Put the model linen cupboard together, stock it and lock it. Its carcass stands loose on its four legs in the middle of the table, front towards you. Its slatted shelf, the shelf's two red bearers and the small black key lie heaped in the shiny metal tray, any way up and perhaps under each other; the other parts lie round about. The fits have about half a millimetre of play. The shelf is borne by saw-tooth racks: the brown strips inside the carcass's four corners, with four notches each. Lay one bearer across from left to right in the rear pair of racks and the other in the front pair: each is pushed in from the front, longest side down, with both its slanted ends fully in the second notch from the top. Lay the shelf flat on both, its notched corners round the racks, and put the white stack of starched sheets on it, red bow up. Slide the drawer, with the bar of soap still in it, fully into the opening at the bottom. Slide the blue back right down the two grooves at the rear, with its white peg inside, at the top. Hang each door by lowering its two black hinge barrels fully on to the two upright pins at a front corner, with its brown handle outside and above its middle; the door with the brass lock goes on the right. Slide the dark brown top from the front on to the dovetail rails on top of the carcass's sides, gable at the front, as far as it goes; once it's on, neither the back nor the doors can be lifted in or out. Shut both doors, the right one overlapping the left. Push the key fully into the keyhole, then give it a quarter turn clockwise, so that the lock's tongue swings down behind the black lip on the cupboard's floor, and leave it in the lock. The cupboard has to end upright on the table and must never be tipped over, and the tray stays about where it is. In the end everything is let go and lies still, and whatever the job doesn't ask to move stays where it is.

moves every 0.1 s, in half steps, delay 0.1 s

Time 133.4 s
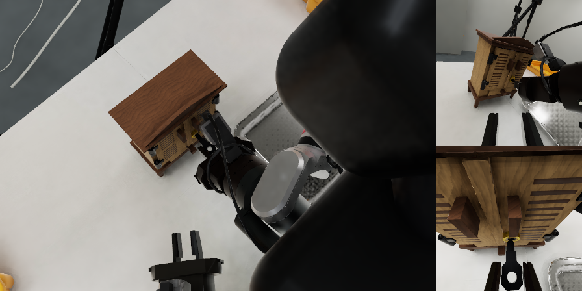C571 R493690319452561563578497563021e559643332 L485674273485488598593465510023e456623190

R496500507e517514489
R494500506e520518486
R497502506
R497500503
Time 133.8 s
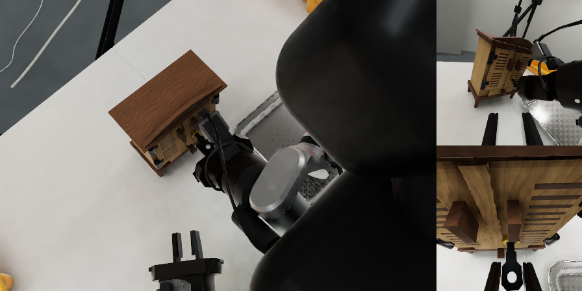C571 R492690319452561563578497563021e561644331 L485674273485488598593465510023e456623190

hold
hold
hold
hold
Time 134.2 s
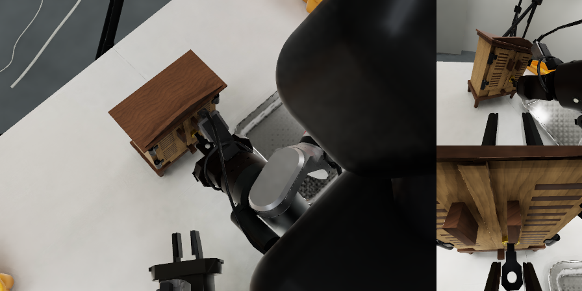C571 R492690320452561563578497563021e561644331 L485674273485488598593465510023e456623190

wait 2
R497500503
R496498507
R496498507
R494498508e513508493
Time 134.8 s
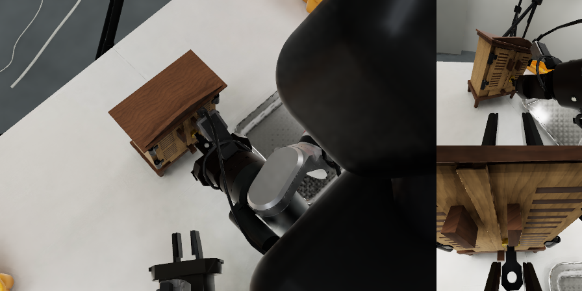C571 R491690320452561563578497562021e561644331 L485674273485488598593465510023e456623190

R494500508e516510490
R496500507
R497500506
hold
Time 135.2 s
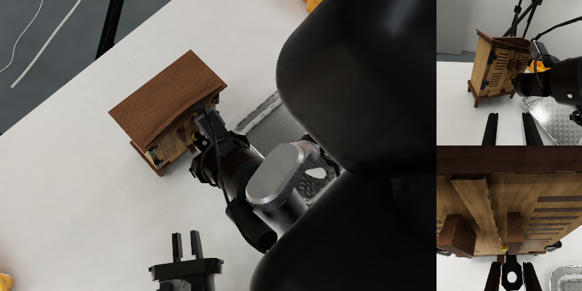C571 R490690321452561563578497563021e563645330 L485674273485488598593465510023e456623190

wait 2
R499500501491500511490
R499500501484500521490
R499500501478500526490
R499500501474500528490e560506517
